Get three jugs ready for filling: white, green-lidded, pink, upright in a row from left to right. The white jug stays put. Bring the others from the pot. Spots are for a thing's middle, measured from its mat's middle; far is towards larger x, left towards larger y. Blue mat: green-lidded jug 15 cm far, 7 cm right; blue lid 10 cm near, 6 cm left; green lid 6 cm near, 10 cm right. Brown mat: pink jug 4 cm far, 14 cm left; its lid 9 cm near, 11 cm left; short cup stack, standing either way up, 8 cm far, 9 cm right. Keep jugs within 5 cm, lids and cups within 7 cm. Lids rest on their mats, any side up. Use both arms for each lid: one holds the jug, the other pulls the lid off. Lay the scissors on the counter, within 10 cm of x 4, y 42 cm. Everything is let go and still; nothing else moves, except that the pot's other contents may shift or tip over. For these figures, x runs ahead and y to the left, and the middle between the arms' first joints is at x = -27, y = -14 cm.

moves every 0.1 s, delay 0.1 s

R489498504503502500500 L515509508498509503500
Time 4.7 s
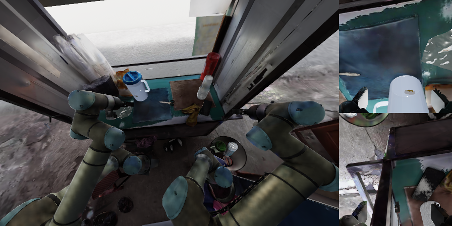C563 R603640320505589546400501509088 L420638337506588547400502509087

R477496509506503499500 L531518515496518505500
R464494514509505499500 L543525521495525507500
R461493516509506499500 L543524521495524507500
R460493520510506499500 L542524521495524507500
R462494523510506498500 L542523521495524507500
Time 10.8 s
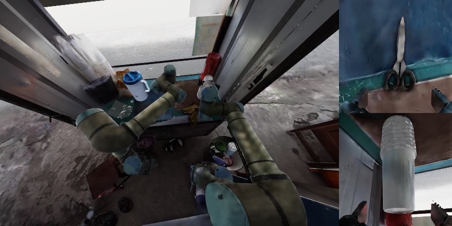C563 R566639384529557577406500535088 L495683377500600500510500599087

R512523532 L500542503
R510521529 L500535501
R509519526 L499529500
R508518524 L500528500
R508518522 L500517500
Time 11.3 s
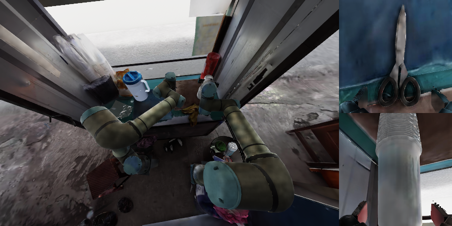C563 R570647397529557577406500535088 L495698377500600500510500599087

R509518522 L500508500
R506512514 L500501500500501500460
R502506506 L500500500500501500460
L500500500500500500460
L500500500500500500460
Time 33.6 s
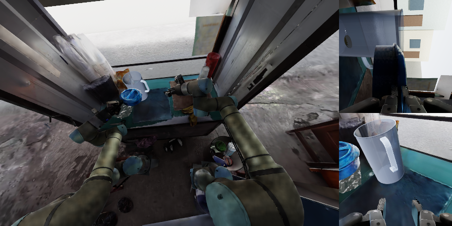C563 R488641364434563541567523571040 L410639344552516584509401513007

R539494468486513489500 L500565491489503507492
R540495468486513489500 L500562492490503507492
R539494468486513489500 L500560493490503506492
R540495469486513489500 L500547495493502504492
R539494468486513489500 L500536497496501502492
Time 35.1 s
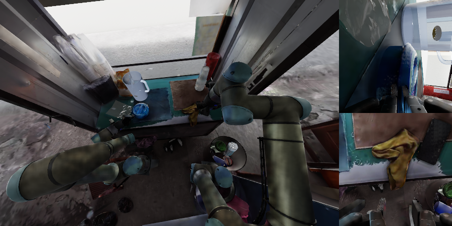C563 R548636320494599508600507496040 L410689339554537576521407530008

R558508469493521497500 L500501500499501500514
R559509470495521498500 L500501500499501500509
R559511472497522499500 L494495491500500500510
R559512472498522499500 L488490482
R560514474499523499500 L488474482
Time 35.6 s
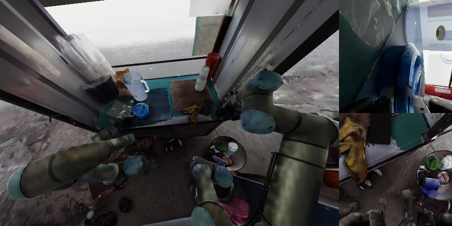C563 R575640307499600501593501463040 L409689338554537576521407530018

R560515474499523500500 L493463490
R559517475500523500500 L499449499
R558519475500522500500 L501447501
R556526477500522500500 L503447503
R555530478500522500500 L502451503
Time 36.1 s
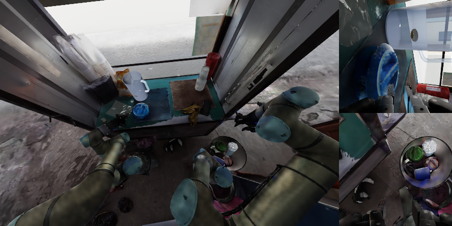C563 R602648295500600500574500432040 L407670335554537576521407530017

R553540479500522500500 L501471502
R552545479500522500500 L501488501
R546556482500522500500
R542562484500521500500
R533569488500519500500
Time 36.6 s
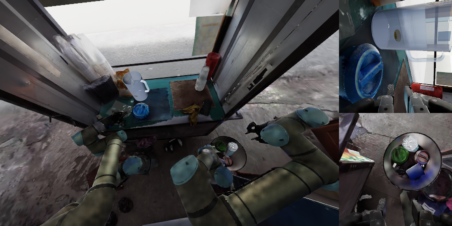C563 R625668287500600500546500411040 L407660335554537576521407530017

R529571490500517501500
R523574493500515501500
R522574493500514500500
R518576493499513500500
R515576493499513500500
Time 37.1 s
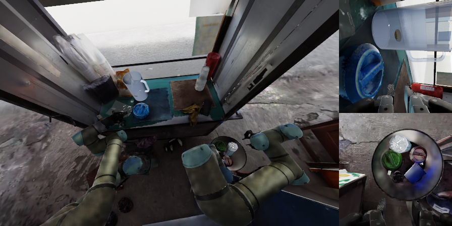C563 R638701283500600501522500402040 L407660335554537576521407530017

R509578494500511501500
R506577495500510500500
R502578495500508500500
R500578495500508500500
R498572495500506501500
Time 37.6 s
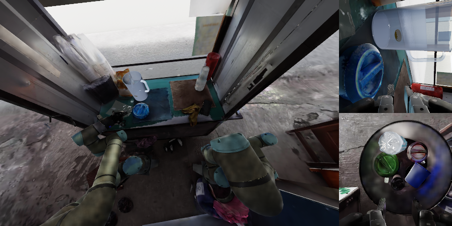C563 R642739280501600500505500400040 L407660335554537576521407530017

R498564496500506501500
R499538498500503501500
R499516499
hold
hold
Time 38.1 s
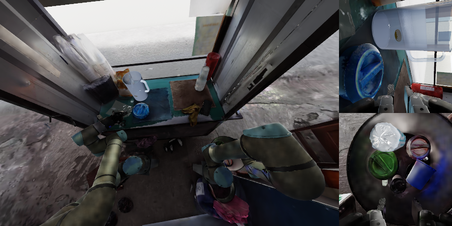C563 R641756279500600500500500400040 L407660335554537576521407530017

hold
R499520504501500501500
R498540507502500503500
R495558510503499505500
R495559511503499505500
R494561512503499505500
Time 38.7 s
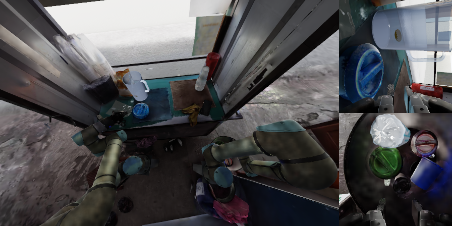C563 R641770282496600503500503400040 L407660335554537576521407530017

R494562512503499506500
R494562511503499506500
R495561511503499505500
R494561511503499505500
R493561511503499505500
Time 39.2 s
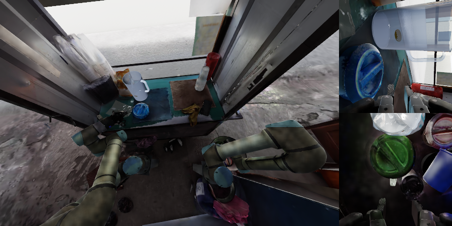C563 R638797287488599507501508400040 L407660335554537576521407530017

R493558509502499504500
R492553508
R492550506
R491550506
R491548505
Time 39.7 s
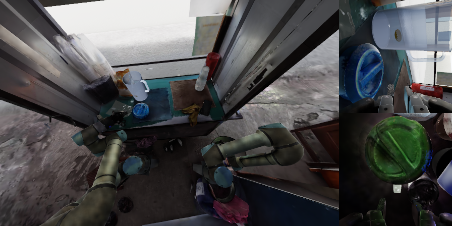C563 R636822291484598510502510401040 L407660335554537576521407530017

R490546505
R493529503
R496513501
hold
hold
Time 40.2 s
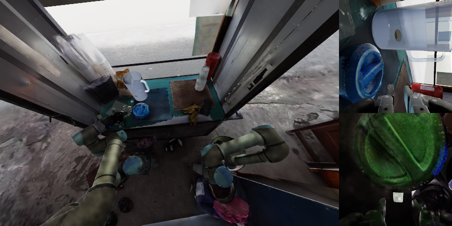C563 R633836292484598509502510400040 L407660335554537576521407530017

R497512501499500501500
R495523502498501501500
R494528503497501501500
R494523502
R496518501
R496516500
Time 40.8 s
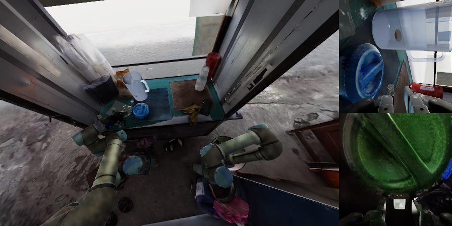C563 R631845293483598507501507400040 L407660335554537576521407530017

R497514501
R497514501
R498509500
R499504500
R499500500499500500460
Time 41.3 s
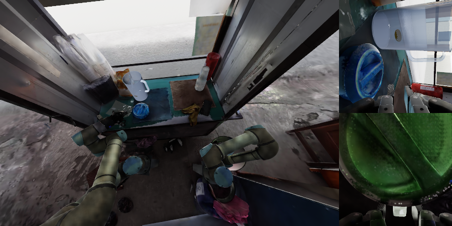C563 R630851294483598507501507400040 L407660335554537576521407530017

R499500500499500500460
R500500500500500500461
R501500500500500499475
R501500500500500499481
R500501499500500500481
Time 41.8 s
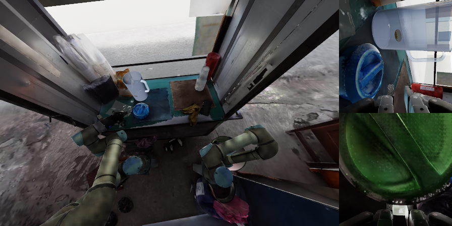C563 R630850294483598507501507400019 L407660335554537576521407530017

R499501499500500501481
hold
hold
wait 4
R500490498498500500490
R501480496
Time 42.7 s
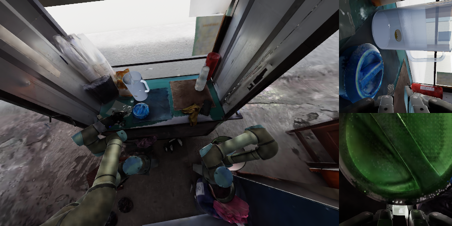C563 R630850294483598506500507400019 L407660335554537576521407530017

R502472495496500499490
R502472495496500499490
R502472495496500500490
R501472495497500500490
R502483497
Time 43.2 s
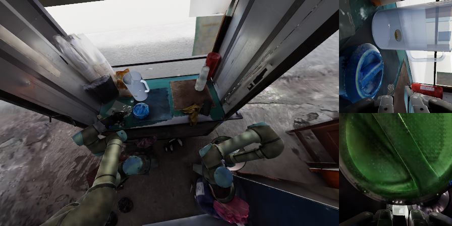C563 R630839291483599501501501400019 L407660335554537576521407530017

R501493499
hold
hold
hold
R498481498
R496462497500499500490
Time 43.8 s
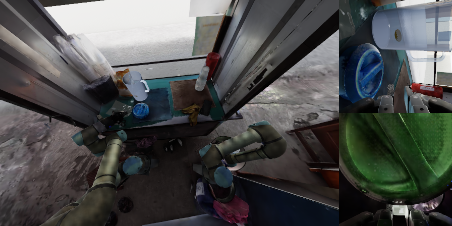C563 R631835291483599500500500400019 L407660335554537576521407530017

R495447496
R495447496500498500490
R494445495
R494445495
R495442492500502500490
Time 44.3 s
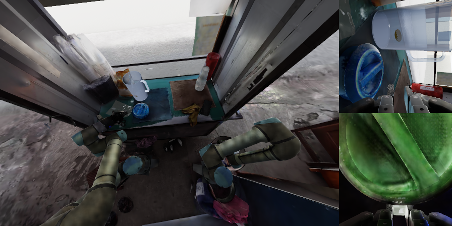C563 R628813289483599500503500400019 L407660335554537576521407530017

R496439490500503500490
R497435488500506500490
R496434488500507500490
R496432487500506500490
R496432488500504499490
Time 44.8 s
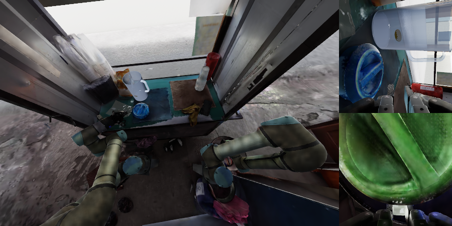C563 R625784284483598501495500400019 L407660335554537576521407530017

R496429489500499499490
R495428489500496499490
R494425489500490500490
R493423489500488500490
R494421491500484500490
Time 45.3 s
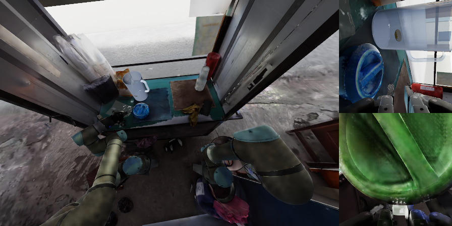C563 R623751279483598500501500400019 L407660335554537576521407530017

R494422491500482499490
R494422491500481499490
R493422491500481500490
R493421492500481500490
R492421492500481500490
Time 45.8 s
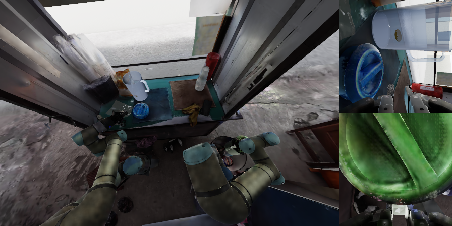C563 R620715275483598495529500404019 L407660335554537576521407530017

R491422492500481499490
R491422492500481500490
R487424494500479500490
R483427496500479500490
R474434500501478499490
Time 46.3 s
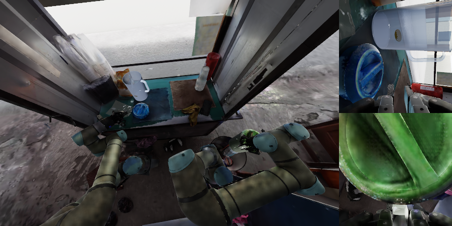C563 R615680272486598490557500418019 L407660335554537576521407530017

R469440502501478499490
R462449506501477499490
R459455508501477499490
R453464512502477499490
R450468514502477499490
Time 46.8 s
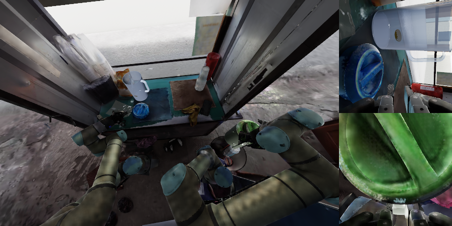C563 R599655273491599487582500443019 L407660335554537576521407530017

R446475518502477499490
R445477520502477499490
R442481526502477500490
R442482530501477500490
R441486538501478500490
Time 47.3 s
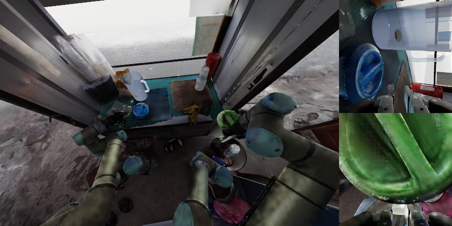C563 R574644282497599488597500477019 L407660335554537576521407530017

R441488543502478500490
R441492551502480500490
R444495554502480500490
R448499559501482500490
R450501561501483500490
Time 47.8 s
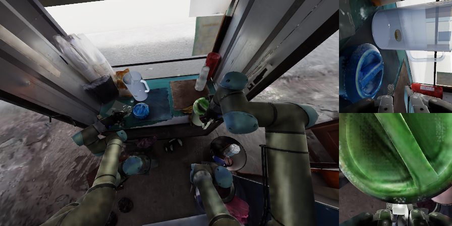C563 R548640303501600490599500510019 L407660335554537576521407530017

R452504564501486500490
R454505564501486500490
R456506565501486500490
R456506566501486500490
R456507566501486501490 L516495514502495500500
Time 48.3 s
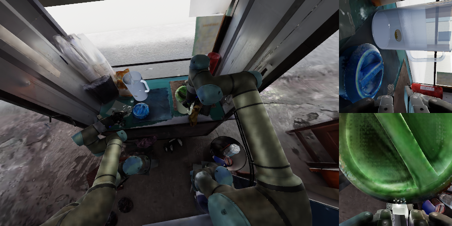C563 R526642332503600492594500533019 L407660335554537576521407530017

R456507565501486501490 L533491528504490499500
R456507565500486501490 L546487538505486498500
R455507565501487500490 L545487537505486498500
R456507566500487500490 L546486537506486498500
R456507565501486500490 L546487537506486498500
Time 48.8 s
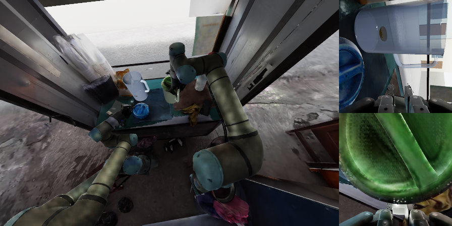C563 R505645362503600494585500553019 L423656349540531586515405528017

R460508560500487500490 L546487538506485498500
R463509554501488500490 L546487537506485498500
R474510539500493500490 L546487538506486498500
R482511527500495500490 L546486538506486498500
R491513515 L546486538506486498500
